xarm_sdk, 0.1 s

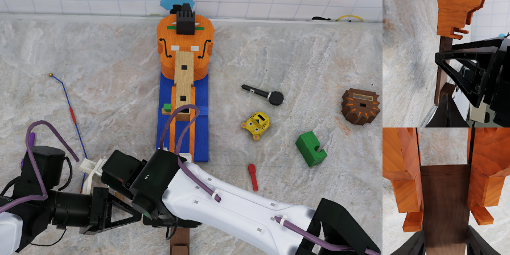R 226 14 65, 15 -14 -98, -2 -99 14, 36. L 211 96 92, 2 -93 -37, -6 -37 93, 0. Camera 1 8 841, 47 -2 -88, 1 -100 2
right.set_servo_cartesian([225.7, 13.6, 64.7, 172.1, -8.9, -0.1])
right.set_gripper_position(330)
left.set_servo_cartesian([210.5, 95.6, 92.1, 111.9, -3.6, -0.1])
left.set_gripper_position(0)

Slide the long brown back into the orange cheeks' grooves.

right.set_servo_cartesian([234.8, 16.5, 66.6, 173.0, -9.9, -0.4])
right.set_gripper_position(0)
